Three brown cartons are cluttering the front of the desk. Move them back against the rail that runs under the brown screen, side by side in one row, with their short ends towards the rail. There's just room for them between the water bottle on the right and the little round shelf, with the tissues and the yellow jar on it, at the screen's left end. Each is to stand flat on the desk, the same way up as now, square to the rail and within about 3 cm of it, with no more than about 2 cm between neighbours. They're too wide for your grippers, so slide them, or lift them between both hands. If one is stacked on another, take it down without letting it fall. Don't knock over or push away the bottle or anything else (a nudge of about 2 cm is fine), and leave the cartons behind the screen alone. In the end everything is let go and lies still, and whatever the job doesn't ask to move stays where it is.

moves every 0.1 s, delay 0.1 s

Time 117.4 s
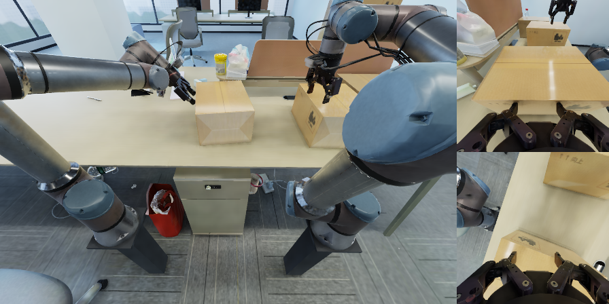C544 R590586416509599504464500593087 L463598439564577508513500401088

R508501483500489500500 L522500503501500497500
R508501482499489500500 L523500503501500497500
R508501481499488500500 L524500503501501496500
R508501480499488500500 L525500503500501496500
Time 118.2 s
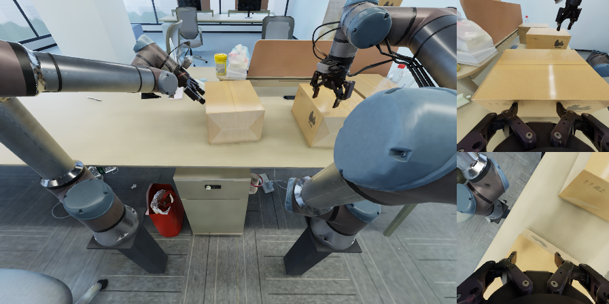C544 R594586407508600505446500584087 L474598440568573508512500401088

R508501481500488500500 L523500508500500497500
R508501480500488500500 L524500509500501497500
R509501480500487500500 L524500510501501496500
R507501483500490500500 L521500508501501497500
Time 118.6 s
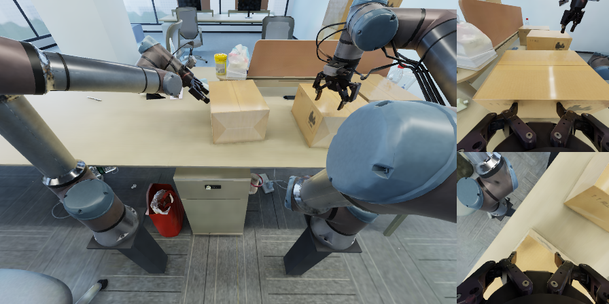C544 R596586402508600506438500579087 L479598442569571508512500401088

R500500500500500500500 L500500500500500500500
R500500500500500500500 L500500500
R499500503 L497500499
R500499502 L497500499
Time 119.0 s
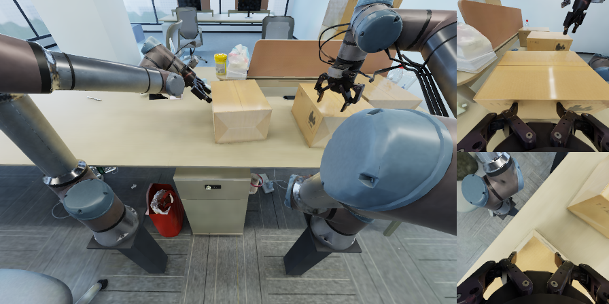C544 R596586401507600506436500577087 L480598443570571508512500401088

hold
hold
hold
hold
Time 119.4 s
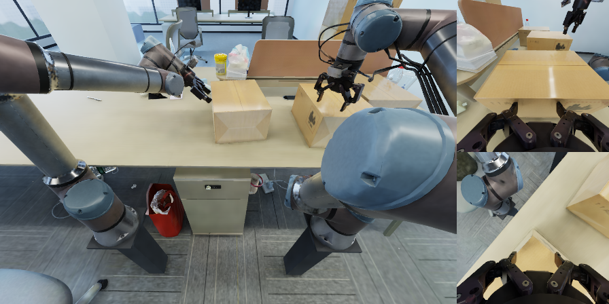C544 R596586401507600506436500577087 L479597443569572508512500401088

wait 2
R503500496500493500500 L503500501
R507501491499486501500 L505500503500501499500
R509501486499479501500 L507500504500502499500
R510503483498475502500 L509500506500503499500
R511503481498472502500 L511500508501503498500
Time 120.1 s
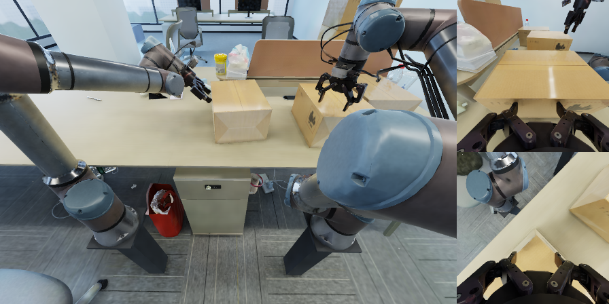C544 R598586399506600507427500569087 L480598443570571508511500401088

R512503480498471502500 L513500509500504498500
R512503480498470501500 L514500509500504498500
R512503480498470501500 L516500510500504498500
R511503480498470501500 L516500510500504498500
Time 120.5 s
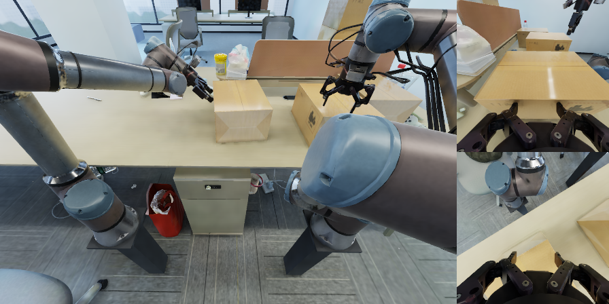C544 R601586395504600506413500549087 L483597445571570506508500400088

R511503480497470501500 L517500510500504498500
R511503480497471501500 L518500511500505498500
R500500500500500500500 L500500500500500500500
R500500500500500500500
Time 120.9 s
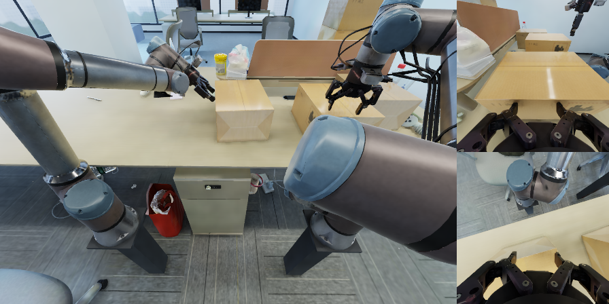C544 R604586391502600505405500530087 L484597446572570505507500400088

R498500503501505500500 L497500497
R498500503500503500500 L497501497
L498499498
hold
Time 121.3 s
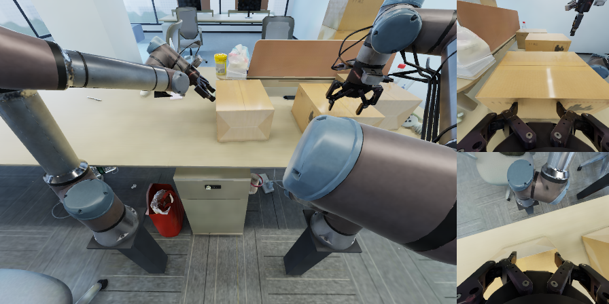C544 R604586391502600505405500531087 L484598446571570505507500400088

hold
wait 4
R502501496500496500500 L503500501
R503501494500491501500 L505500502500501500500
R505502491499487501500 L507500503500502499500
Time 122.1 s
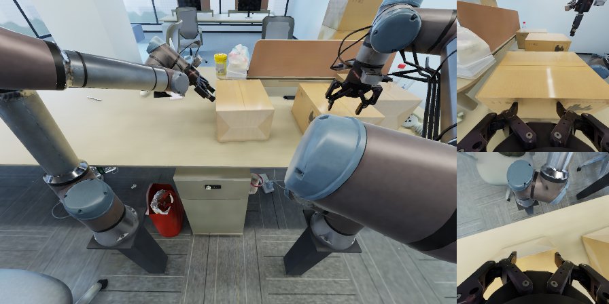C544 R604586391502600505405501530087 L484597446571570505507500400088

R506503489499484501500 L508500504
R507504488499483501500 L509501504500503499500
R507504488499482501500 L510501504500503499500
R507504488498481500500 L511501504500503499500
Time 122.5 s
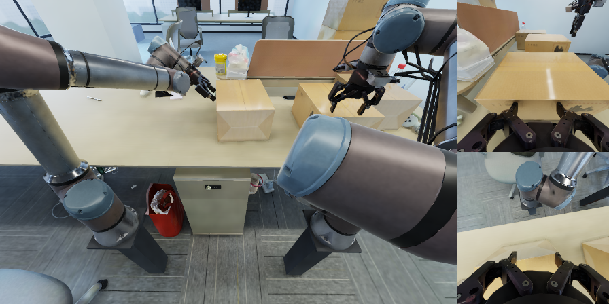C544 R605587389501600505402500519087 L485597447572569504506500400088

R507504488498481500500 L512501503500504499500
R506507491499486500500 L512501503500504499500
R505510494499490500500 L512501503500504499500
R503512497500495500500 L512501503500503499500
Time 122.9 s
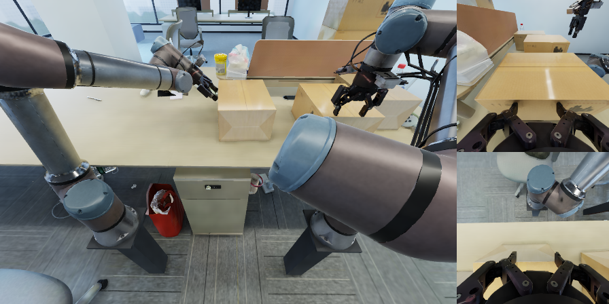C544 R607588386500600503400500503087 L488597448573569502503500400088

R503514499 L513502503499503499500
R502515500 L513502503499503499500
R502515501 L513502503499503499500
R502515501 L512501503500504498500
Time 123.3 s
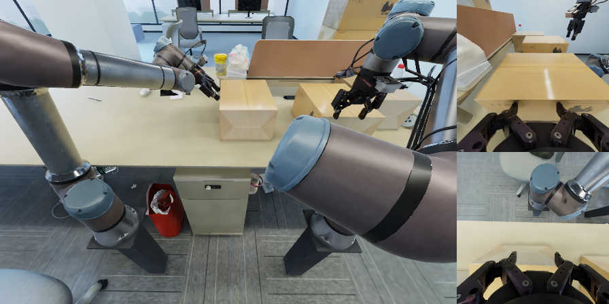C544 R607591386500600503400500501087 L491597448573568501501500400088

R502515501 L512501503500504498500
R502515502 L512501503500504498500
R502516502 L513501503500503498500
R502516502 L513501503500503499500
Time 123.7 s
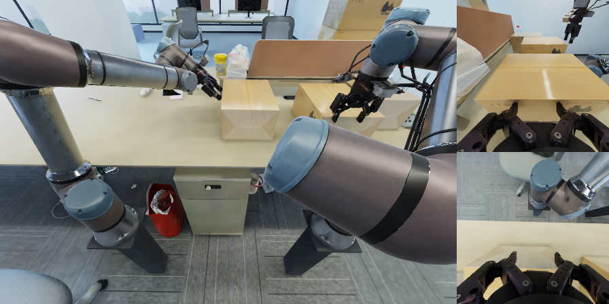C544 R607594386500600503400500501087 L494597449574567499498500400088

R502516502 L514501503500503499500
R502513503 L514501502500503498500
R501511504 L514501502499504498500
R501509506 L515501501499504498500
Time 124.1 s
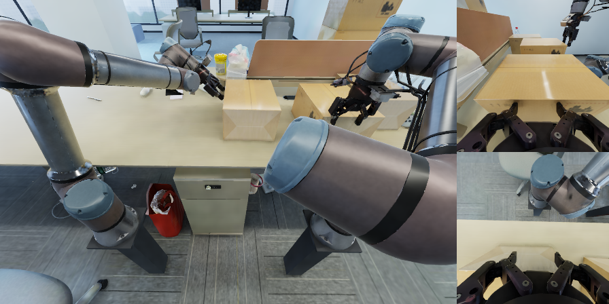C544 R608598387500600503400500501087 L497597450575566497496500400088

R501508507 L515501501499504498500
R501506509 L515501501500504498500
R502503511 L515501501500503498500
R502501512 L516501501500503498500
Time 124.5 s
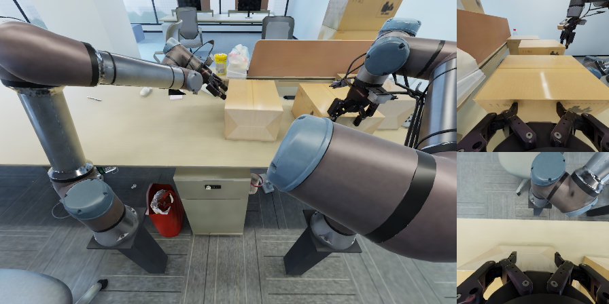C544 R608599389500600503400500501087 L500597450576565494493500400088

R503500512 L516501501500503498500
R504498515 L516501501499503498500
R506497518 L516501502499503498500
R507497520501501500500 L516501503499503497500
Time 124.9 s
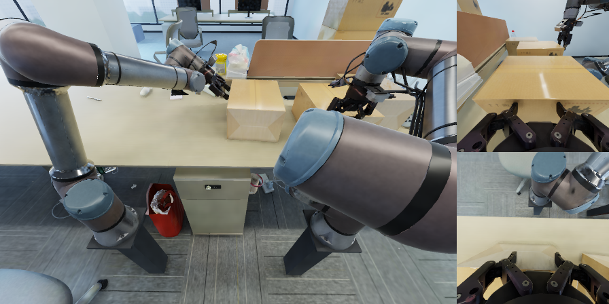C544 R609599391500600503400500501087 L503597450577563493491500400088

R508498522 L516501504500503497500
R509498523502501500500 L516501505500503497500
R509499523 L516501506500503498500
R509499523 L517501506500502498500
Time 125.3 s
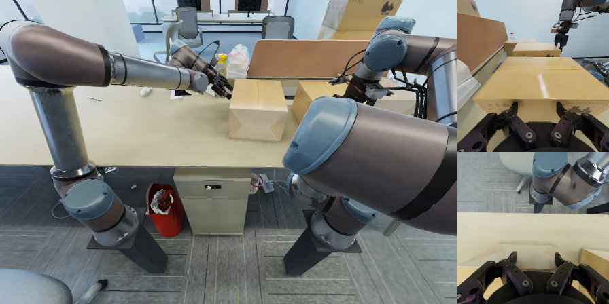C544 R611599396500600504400500502087 L507597451578561491488500401088

R509499523 L517501506499502498500
R509499523502500500500 L517501506
R510499523 L517502506499502498500
R508499524 L517502506499502498500
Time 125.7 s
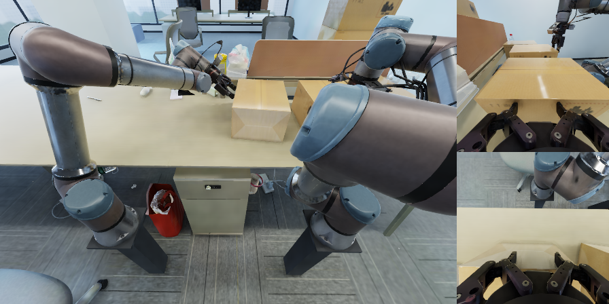C544 R613599402500600504400500502087 L511597453579560490487500401088

R507499524502500500500 L517502507500502497500
R505499525 L518501506500501497500
R504499525 L518501506500501497500
R502499524502500500500 L518501506
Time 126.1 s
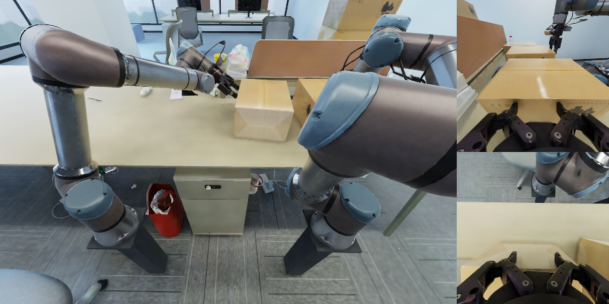C544 R614599407500600505400500502087 L514597454580558489486500401088

R502499523 L518501506499501498500
R501499519 L515502505
R501499518 L514502505499501498500
R501499517502500500500 L513502504
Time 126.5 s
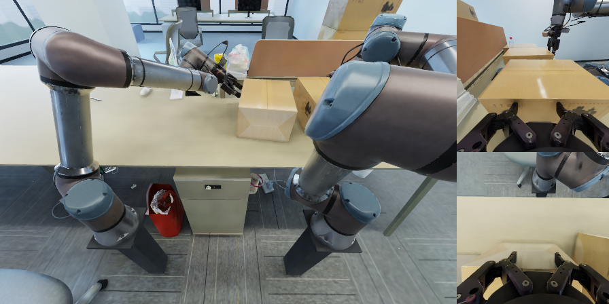C544 R614599412500600506400500502087 L518597456581557488485500401088

R501499516 L512501504
R501499513 L510501503
R501499512 L509501503500501499500
R500499512 L509501503
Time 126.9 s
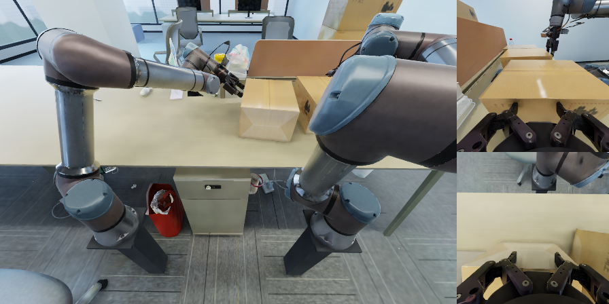C544 R615599415500600507400500502087 L521597456582556488485500401088

R500499511 L509502503500501498500
R500499511 L509502503
R501499510 L508502503
R501499509 L508502503
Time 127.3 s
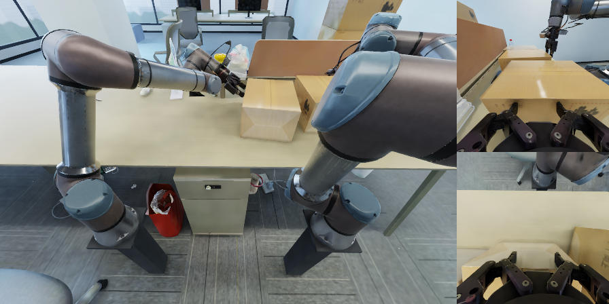C544 R615598418500600507400500502087 L522597457582555487484500401088

R501500508502500500500 L508502502499501499500
R501500508 L507501502
R500500507 L507501502
R500500507 L507501502
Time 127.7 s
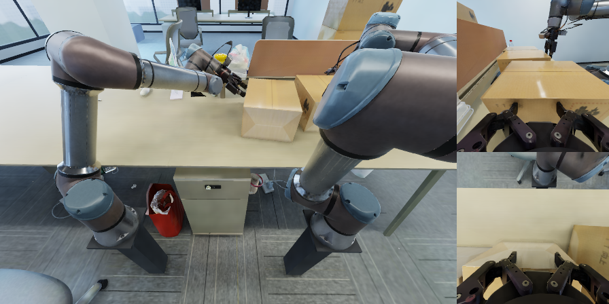C544 R615598419500600508400500502087 L524597458583554487484500401088

R500500506 L506502502
R500500505 L506502502
R500499504 L505502501500501499500
R500499504 L504502501
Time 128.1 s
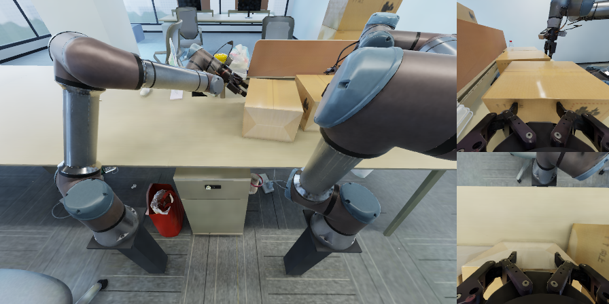C544 R615599420500600509400500502087 L525597458583554486484500401088

R501499504 L504502501
R501499504 L504502501
R501499504 L505502502
R500499504 L505502502
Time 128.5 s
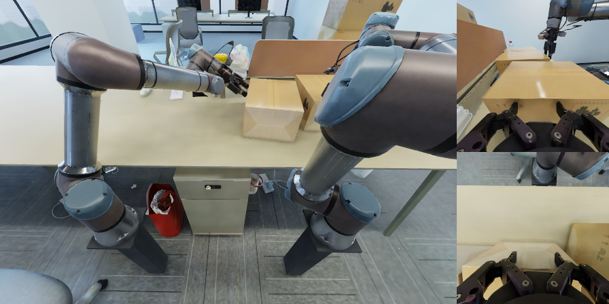C544 R615598421500600509400500502087 L526597458583554486483500401088

R500500504 L505502502
R500500504 L505502501
R500500504 L505502501
R500500504 L505502501
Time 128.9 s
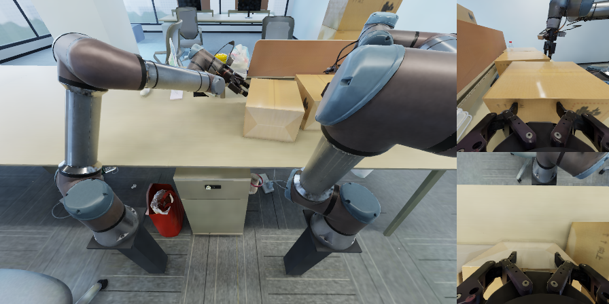C544 R615598422500600509400500502087 L527597458583553486483501401088

R501499503 L504502501
R501499503 L503502500
R501499502 L502502500
L502502500
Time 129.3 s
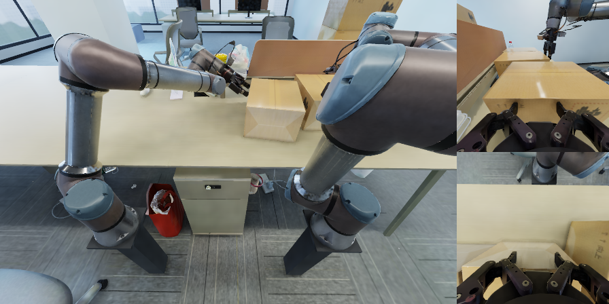C544 R615598422500600509400500502087 L528597459583553486483501401088

L502502500
L501502500
L501502500
L501502500
L501502500
L501502500
L501502500
L501502500
L501502500
R500500497 L497502501
R500500493 L493502502
R500497491 L488499502
R500494490 L483496502
R500492491 L480492502
R500490492 L479489501
R501490494 L482491501
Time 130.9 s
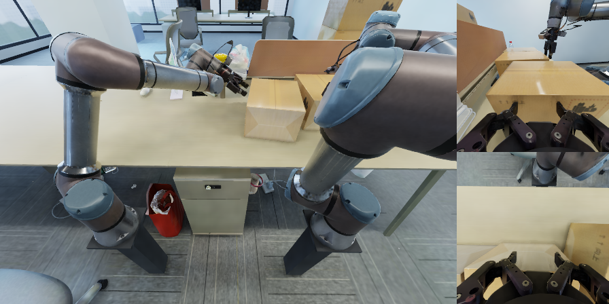C544 R615597420500600509400500502087 L524596459583554486483500401088

R500488496 L483488501
R500487496 L484487500
R500485497 L484484500
R499484497 L483483499
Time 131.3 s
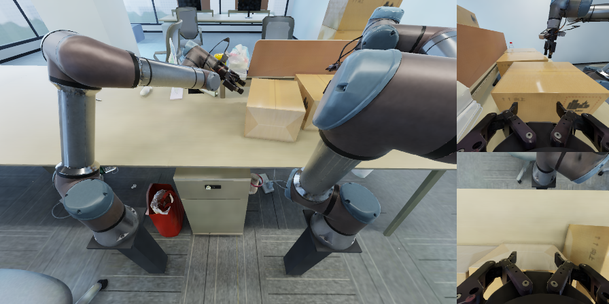C544 R614594419500600509400500502087 L520593459583554486483500401088

R499483497 L483482499
R499483497 L483481499
R499482497 L483481499
R499484497 L484482499
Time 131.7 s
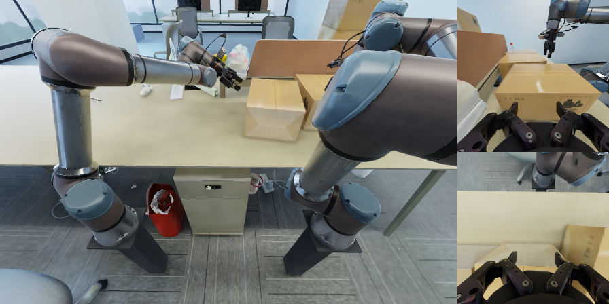C544 R614590418500600509400500502087 L516589459583554486483500401088

R498485496 L484482499
R497486496 L484482499
R495486495 L484482498
R494486495 L483481498
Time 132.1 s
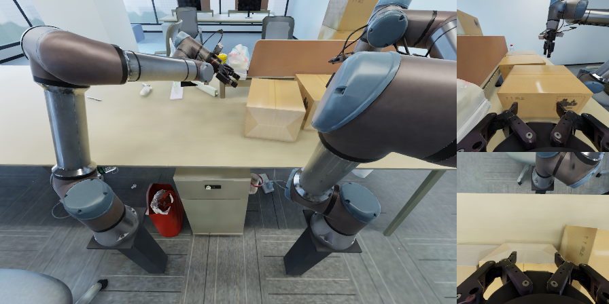C544 R614587417500600509400500502087 L512585458583554486483500401088

R494486495 L483481497
R493487495 L483481497
R493487495 L483481497
R493487495 L483481497
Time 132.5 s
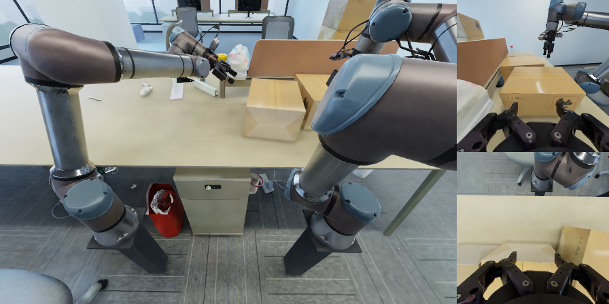C544 R612584416500600509400500502087 L508580458583554486483500401088

R492489495 L483482497
R492491495 L484483497
R492492495 L486484497
R492494495 L487486497
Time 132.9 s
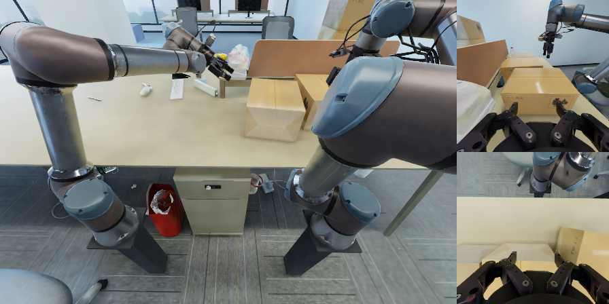C544 R610581415500600509400499502087 L504576457583554486483500401088

R493495495 L489487497
R493495496 L490488497
R494496496 L491489497
R494496497 L491490497
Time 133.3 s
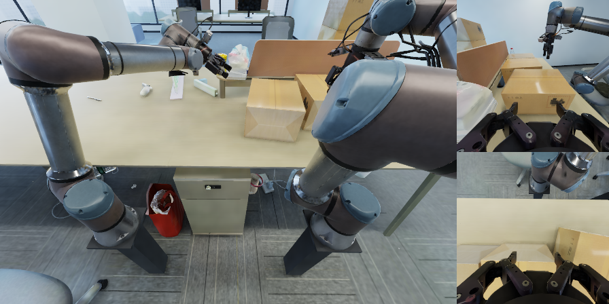C544 R608580414500600509400499502087 L502573456583554486483500401088

R495497497 L492491498
R495497498 L493492498
R496497498 L493493499
R496497498 L494494499
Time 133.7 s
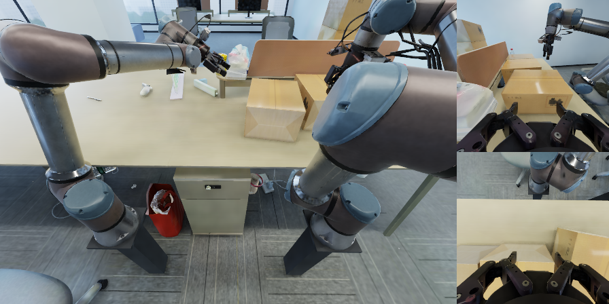C544 R607580413500600509400499502087 L500572455583554486483500401088

R497498498 L495494499
R497498498 L495494499
R497498498 L496495499
R497498498 L496495499
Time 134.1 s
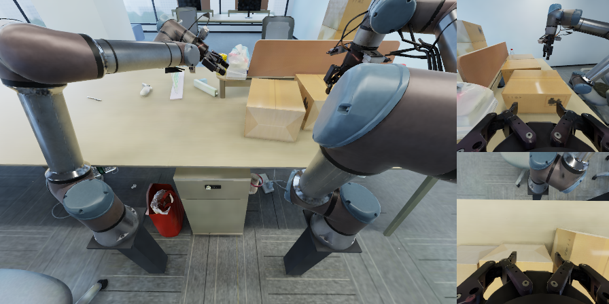C544 R606579413500600509400500502087 L499571455583554486483500401088

R498498499 L496496499
R498498499 L496496499
R498498499 L497496500
R498498499 L497496500
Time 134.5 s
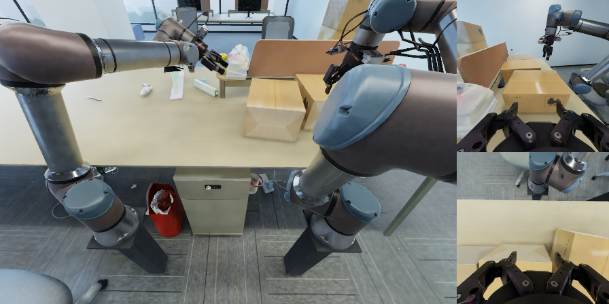C544 R606579413500600509400500502087 L498570455583554486483500401088

R498499499 L497496500
R498499499 L497496499
R498499498 L496496499
R498499498 L496496499
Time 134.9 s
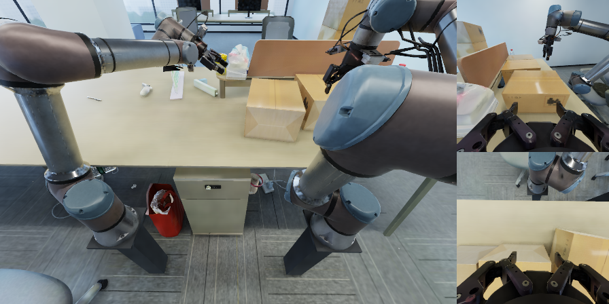C544 R605579413500600509400500502087 L498569455583554486483500401088

R498498498 L496496499
R499499499 L497497500
L498498500
hold
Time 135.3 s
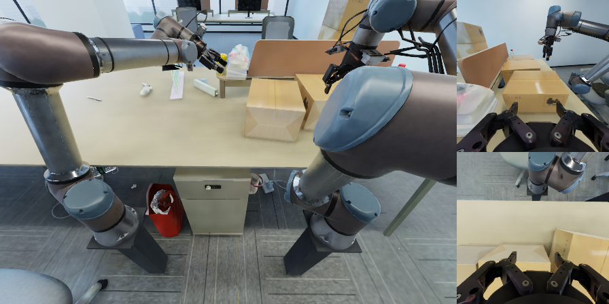C544 R605579412500600509400500502087 L497568454583554486483500401088

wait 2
R496500500
R485501500500501500500
R469504500500502499500
R450507499500504499500
R432510496500505499500
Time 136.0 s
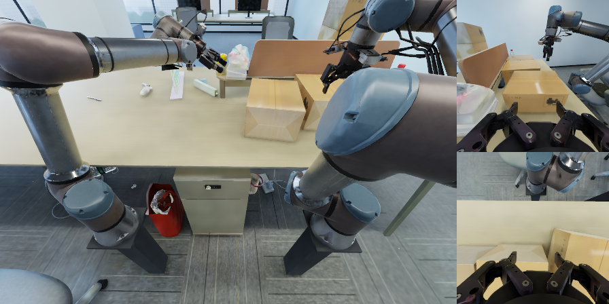C544 R600579412500600509400500503087 L497568454583553486483500401088

R417512491501507499500
R407514485501507500500
R401515477501508500500
R401515471502508500500
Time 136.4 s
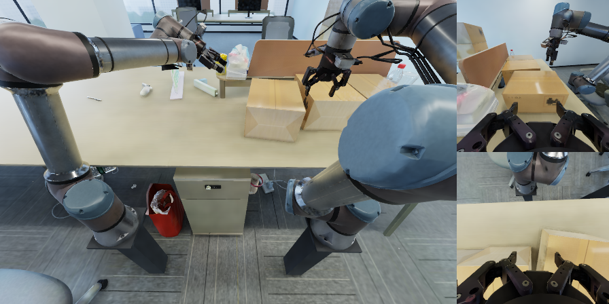C544 R580581410501600510400500508087 L497568454583553486483500401088

R407515466502508500500
R417513464502507500500
R431511466502506500500
R449509472501504500500
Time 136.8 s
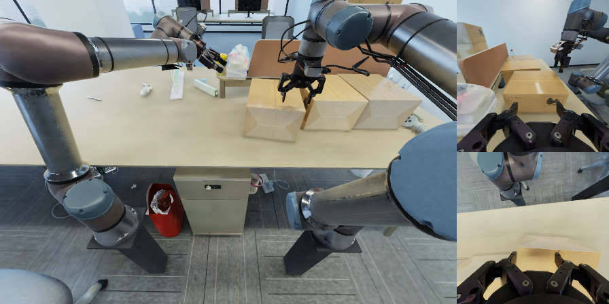C544 R558584402502599511401500515087 L497568454583553486483500401088

R467506481
R481504488
R491503494
R496502497
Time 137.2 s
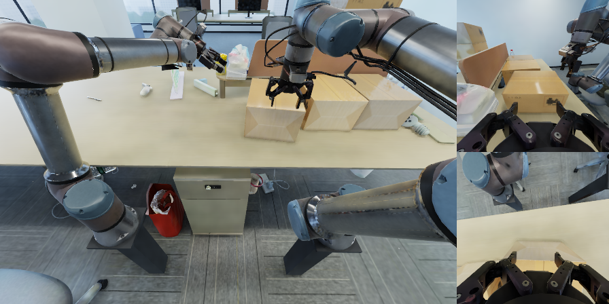C544 R551586398502599512401500517087 L497568454583553486483500401088

R498502499
R499502499
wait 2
R501507501
R501513502
R502518503
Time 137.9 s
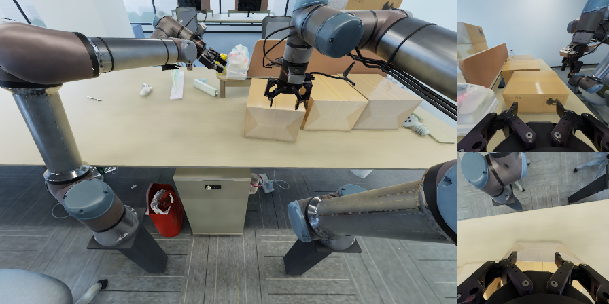C544 R550586398502599512401500517087 L497568454583553486483500401088

R503522503
R503524504
R503525504
R503525504
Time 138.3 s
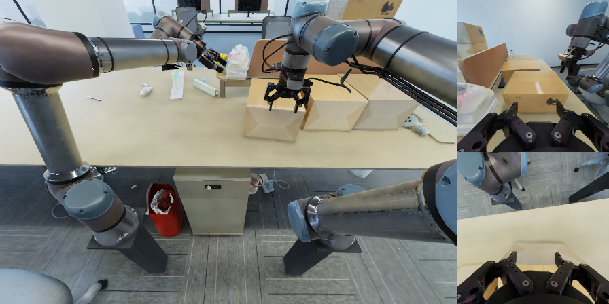C544 R551592398502599512401500517087 L497568454583553486483500401088

R503525504
R503521503
R503518506
R503515510
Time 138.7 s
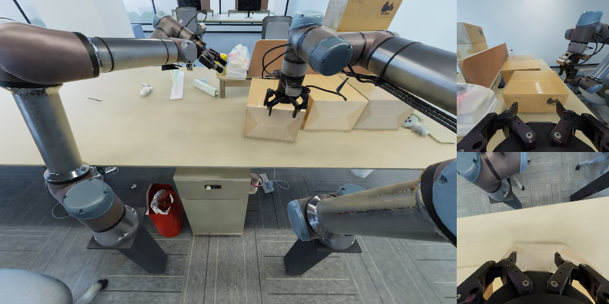C544 R551597399502599512401500517087 L497568454583553486483500401088

R504511512
R506507512
R507504511
R508501510501499500500
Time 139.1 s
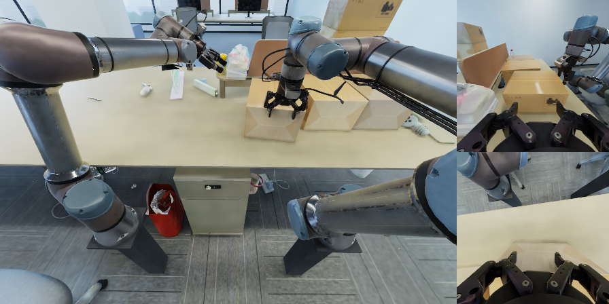C544 R552599402502599512401500517087 L497568454583553486483500401088

R511500511
R513498512501498500500
R515498514
R517499515501497500500
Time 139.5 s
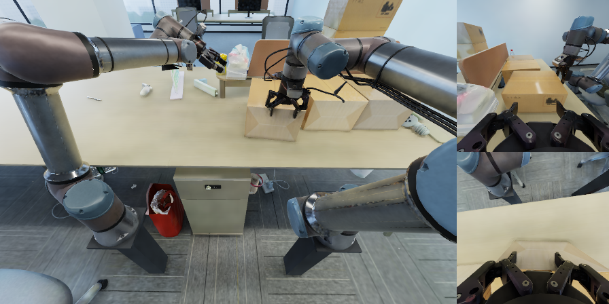C544 R555599404502599512401500516087 L497568454583553486483500401088

R517499515501497500500
R518499516501497500500
R517499516501497500500
R518499516501497500500
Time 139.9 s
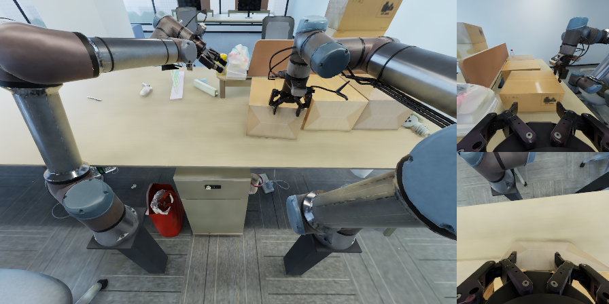C544 R559599408502599513401500513087 L497568454583553486483500401088

R517499517501497500500
R517499517501497500500
R517499517501497500500
R517499518501497500500
